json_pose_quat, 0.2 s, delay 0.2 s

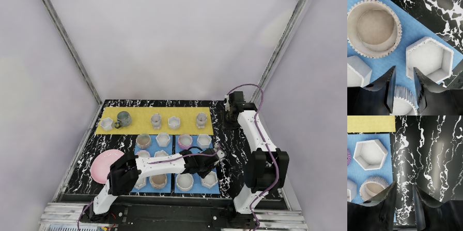R 388 -302 184, 45 0 -89, 2 -100 0, 24. L 206 -183 70, 35 -47 -81, -81 -59 -1, 25. Camera -121 -54 885, 65 4 -76, 4 -100 -2
{"right": {"position": [0.388, -0.302, 0.184], "rotation": [0.000, 0.973, 0.008, 0.231], "gripper": 0.024}, "left": {"position": [0.206, -0.183, 0.070], "rotation": [0.134, 0.848, -0.432, 0.277], "gripper": 0.025}}

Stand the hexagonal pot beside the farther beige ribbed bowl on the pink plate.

{"left": {"position": [0.275, -0.124, 0.123], "rotation": [0.191, 0.798, -0.504, 0.271], "gripper": 0.031}}
